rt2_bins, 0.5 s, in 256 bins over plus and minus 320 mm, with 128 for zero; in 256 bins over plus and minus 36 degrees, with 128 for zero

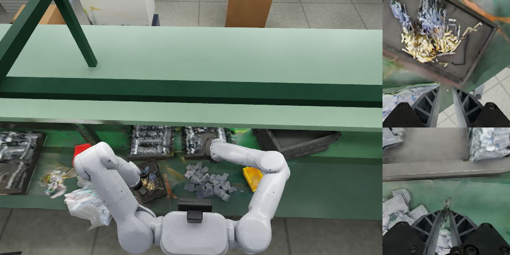R 449 -108 69, 14 0 -99, 3 -100 0, 8. L 247 317 104, 0 1 -100, -63 -78 0, 15. Camera -103 -2 1382, 52 3 -86, 4 -100 -1

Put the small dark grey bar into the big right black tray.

0 128 128 128 128 128 128 255 128 128 128 128 128 128 205
